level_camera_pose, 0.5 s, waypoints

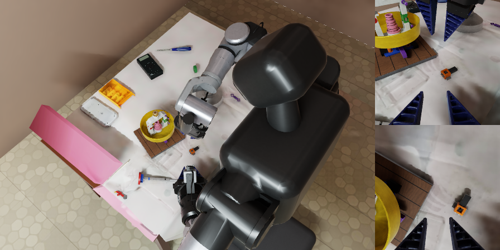R -5 1050 567, -7 96 27, 89 18 -42, 30. L -1 1056 428, -9 34 94, 100 0 10, 32. Camera 1153, -1 86 50, 100 1 0
R499762392493596527589518458030 L500764357491534594600500510032

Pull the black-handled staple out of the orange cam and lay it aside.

R509777389493600496558501419030
